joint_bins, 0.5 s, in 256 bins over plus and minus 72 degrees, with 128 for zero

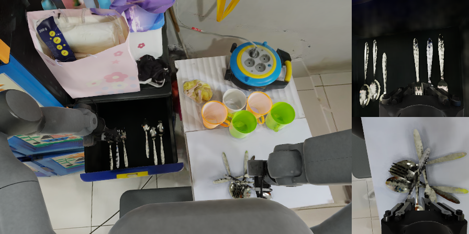R joints 81 51 -161 138 62 -23 -6, 215 -291 25, -1 0 -100, 100 -7 -1, 18. L joints 150 68 -45 -76 25 -17 -6, 449 210 -172, 0 -26 -96, 2 96 -26, 16. Camera 102 -17 976, 36 -2 -93, -6 -100 0

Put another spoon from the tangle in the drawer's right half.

127 127 127 128 127 128 130 48 126 127 128 126 128 128 128 48
